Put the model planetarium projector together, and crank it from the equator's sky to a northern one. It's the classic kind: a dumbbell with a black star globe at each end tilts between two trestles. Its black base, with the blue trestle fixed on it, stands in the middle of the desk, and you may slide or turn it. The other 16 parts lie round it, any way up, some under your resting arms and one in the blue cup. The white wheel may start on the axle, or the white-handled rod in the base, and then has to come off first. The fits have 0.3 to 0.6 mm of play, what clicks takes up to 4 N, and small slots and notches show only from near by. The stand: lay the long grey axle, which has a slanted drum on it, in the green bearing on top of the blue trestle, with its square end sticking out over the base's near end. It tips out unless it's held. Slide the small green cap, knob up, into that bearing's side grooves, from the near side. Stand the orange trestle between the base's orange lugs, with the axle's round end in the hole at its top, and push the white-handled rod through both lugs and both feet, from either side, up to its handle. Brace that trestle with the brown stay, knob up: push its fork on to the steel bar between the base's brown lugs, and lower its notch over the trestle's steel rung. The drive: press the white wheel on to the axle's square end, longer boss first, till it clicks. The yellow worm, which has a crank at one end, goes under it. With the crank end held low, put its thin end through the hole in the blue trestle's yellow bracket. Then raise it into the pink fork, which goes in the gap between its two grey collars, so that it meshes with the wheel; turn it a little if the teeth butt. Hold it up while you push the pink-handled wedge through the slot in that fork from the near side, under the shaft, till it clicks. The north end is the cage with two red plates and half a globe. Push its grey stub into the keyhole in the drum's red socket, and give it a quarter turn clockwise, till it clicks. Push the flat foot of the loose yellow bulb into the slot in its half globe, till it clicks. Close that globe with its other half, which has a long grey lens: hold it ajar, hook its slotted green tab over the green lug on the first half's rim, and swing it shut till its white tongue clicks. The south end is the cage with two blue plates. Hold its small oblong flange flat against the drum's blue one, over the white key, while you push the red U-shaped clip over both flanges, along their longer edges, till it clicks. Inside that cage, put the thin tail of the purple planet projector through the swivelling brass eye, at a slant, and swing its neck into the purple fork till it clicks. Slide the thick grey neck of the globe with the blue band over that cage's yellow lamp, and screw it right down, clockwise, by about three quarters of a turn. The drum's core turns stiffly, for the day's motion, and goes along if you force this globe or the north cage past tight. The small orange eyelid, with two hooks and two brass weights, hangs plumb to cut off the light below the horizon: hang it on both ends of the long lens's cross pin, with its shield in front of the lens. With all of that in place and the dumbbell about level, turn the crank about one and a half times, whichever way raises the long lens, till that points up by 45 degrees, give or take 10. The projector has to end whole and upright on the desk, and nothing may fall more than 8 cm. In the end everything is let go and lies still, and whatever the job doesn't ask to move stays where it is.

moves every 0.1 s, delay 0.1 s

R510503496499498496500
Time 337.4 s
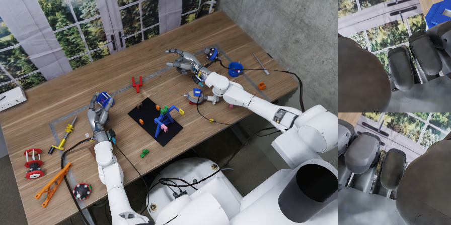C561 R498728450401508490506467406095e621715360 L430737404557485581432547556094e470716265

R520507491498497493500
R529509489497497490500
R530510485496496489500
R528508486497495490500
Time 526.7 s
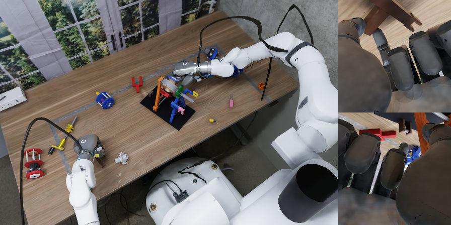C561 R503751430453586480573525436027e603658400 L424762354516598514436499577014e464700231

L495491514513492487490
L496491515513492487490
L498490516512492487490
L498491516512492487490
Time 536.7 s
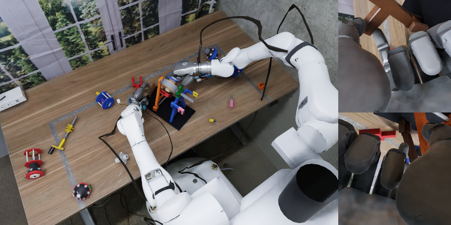C561 R503751430453586480573525436027e603658400 L471753433563501578473594521014e492717296

L504499496505500507490
L504500496505500507490
L504500496505500506490
L504500496505500506490
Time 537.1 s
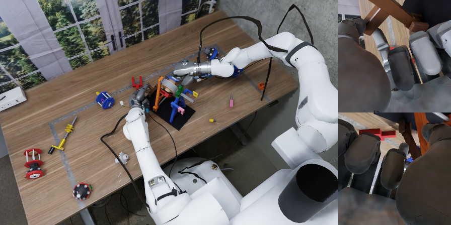C561 R503751430453586480573525436027e603658400 L473752432563501578465590527014e494720291

L504500496505500507490
L504500496505500507490
L504500496505500506490
L503501497504499504490
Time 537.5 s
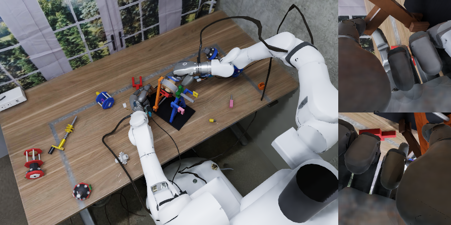C561 R503751430453586480573525436027e603658400 L474752431563501578456583534014e496722286

L502501498502499503490
L501501498
L501501499501500502490
L501500499
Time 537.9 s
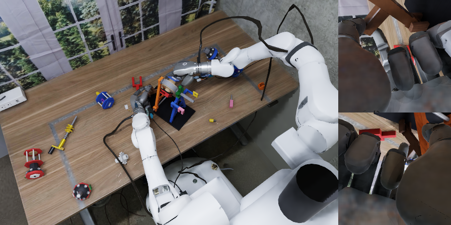C561 R503751430453586480573525436027e603658400 L475752431563501578454581536014e497722284

L501501498502500502490
L501501498
L501501498501500501490
L501501499501500502490
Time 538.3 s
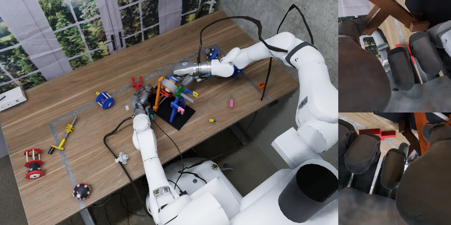C561 R503751430453586480573525436027e603658400 L475752430563501578452579538014e497723283

hold
L501501499501500502490
L501500498502500502490
L501501498
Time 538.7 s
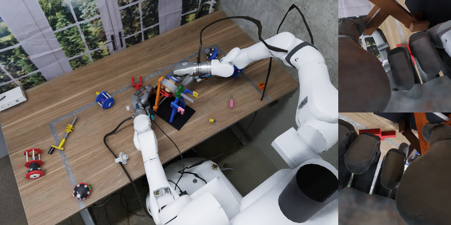C561 R503751430453586480573525436027e603658400 L476752430563501578450577539014e497723283

L501501498501500501490
L501501499501500502490
L501501499502500502490
L501501498
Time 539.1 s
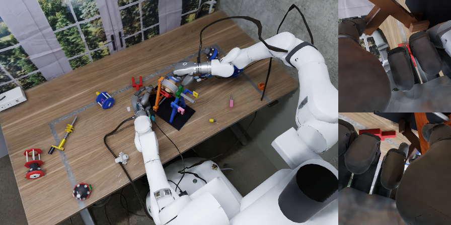C561 R503751430453586480573525436027e603658400 L476752430563501578448575541014e497723282

L501501498501500502490
hold
hold
hold
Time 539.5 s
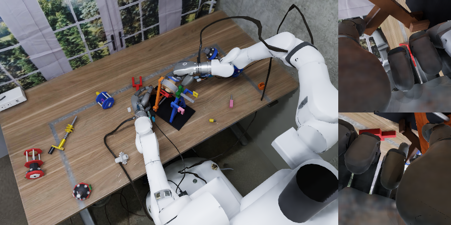C561 R503751430453586480573525436027e603658400 L476752429563501578447574542014e498723281

hold
L500501500500500500521
L500501500500500500521
L500500500500500500515
hold
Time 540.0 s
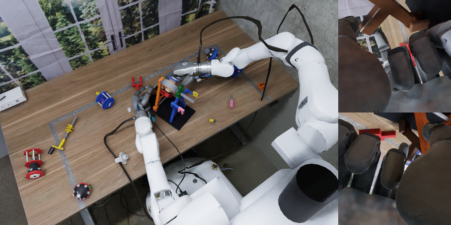C561 R503751430453586480573525436027e603658400 L476752429563501578447573542029e498723281

hold
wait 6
L496500494
L492500489
L484501480500500501500
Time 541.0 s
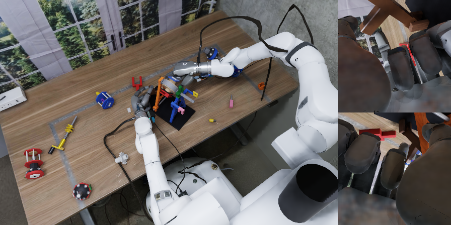C561 R503751430453586480573525436027e603658400 L476752428563501578447573542030e497724279

L480501473500501502500
L480501467499505507500
L483501464498508511500
L487500474499506509500
